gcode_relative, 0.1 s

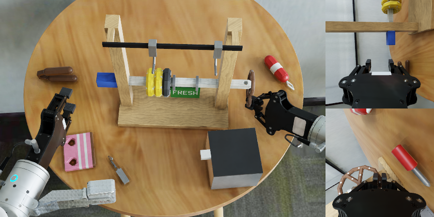R 582 -148 41, 57 74 -35, -54 3 -84, 6. L 528 198 140, 95 -25 -17, -16 4 -99, 36. Camera 150 3 877, 45 3 -89, 2 -100 -2

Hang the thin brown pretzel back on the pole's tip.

T1 G91 G1 X1.0 Y8.4 Z1.1 A0.5 B0.0 C-0.2 S0.0
T2 G91 G1 X0.0 Y0.0 Z0.0 A0.0 B0.0 C0.0 S37.4
